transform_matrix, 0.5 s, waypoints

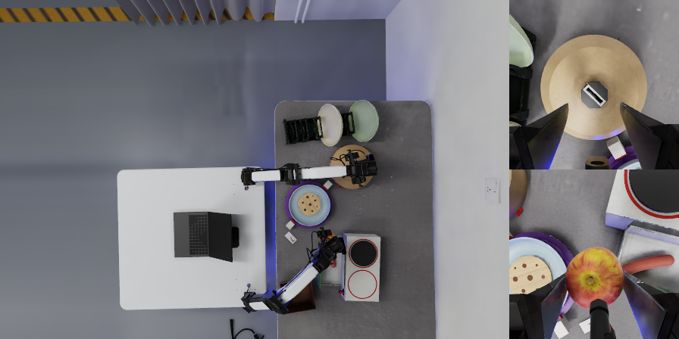R 364 5 151, 29 17 -94, 21 -97 -11, 63. L 493 332 142, 23 7 -97, 27 -96 0, 63. Camera 63 333 2005, -1 0 -100, 100 -2 -1
right matrix: 0.933 0.213 0.289 0.364 0.171 -0.971 0.166 0.005 0.316 -0.105 -0.943 0.151; gripper: 0.063
left matrix: 0.934 0.274 0.229 0.493 0.265 -0.962 0.068 0.332 0.239 -0.003 -0.971 0.142; gripper: 0.063

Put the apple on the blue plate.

right matrix: 0.835 0.481 0.268 0.328 0.406 -0.867 0.291 0.136 0.372 -0.134 -0.918 0.125; gripper: 0.023
left matrix: 0.934 0.274 0.229 0.493 0.265 -0.962 0.070 0.332 0.239 -0.004 -0.971 0.142; gripper: 0.064
